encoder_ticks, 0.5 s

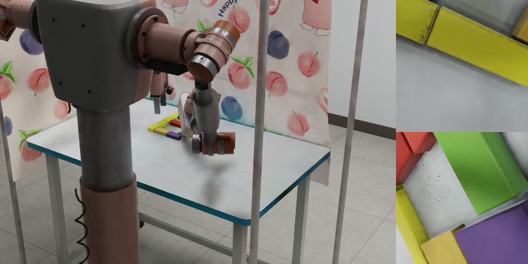R joints 122 -105 -116 -59 18 52 67, 514 89 43, 46 52 -72, -48 -53 -69, 78. L joints -132 -82 147 -75 -39 93 17, 550 223 84, 1 -2 -100, -92 -39 0, 78. Camera -1244 -1203 1015, 75 52 -41, 57 -82 0
3439,854,724,1381,2258,2645,2808,78,546,1113,3722,1198,1607,3105,2240,78

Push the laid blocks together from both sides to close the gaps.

3439,854,724,1381,2258,2645,2808,78,556,1130,3724,1226,1608,3075,2405,78
